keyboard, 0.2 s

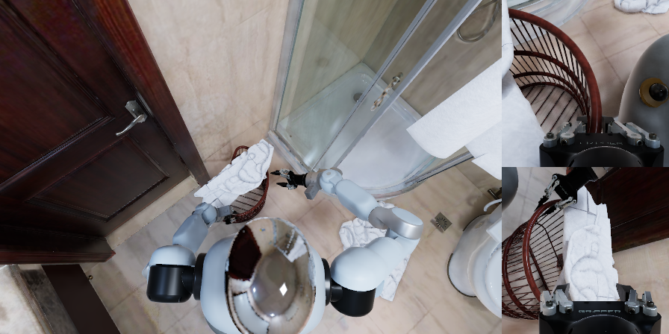R 131 1358 370, -74 64 22, -46 -71 53, 69. L -56 1573 223, 44 89 10, 21 1 -98, 21. Camera 1954, 1 95 30, 100 -1 0

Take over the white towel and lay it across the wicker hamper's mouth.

R> d8 r25 s2 L> w1 x21
